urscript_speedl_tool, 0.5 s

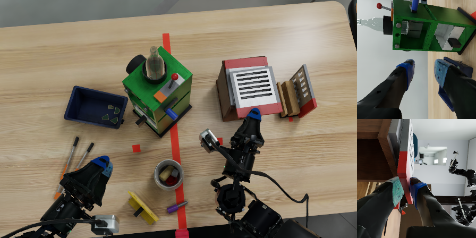R 170 667 200, 32 1 95, -1 -100 1, 6. L -142 624 82, 55 21 81, 3 96 -26, 25. Camera 813, 0 96 26, 100 0 0

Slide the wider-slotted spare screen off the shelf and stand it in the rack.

speedl(in_tool([-0.044, 0.080, 0.018, 0.26, -0.02, 0.51]), a=5) # right
rq_move(255) # right
speedl(in_tool([0.000, 0.000, 0.000, 0.00, 0.00, 0.00]), a=5) # left
rq_move(190) # left
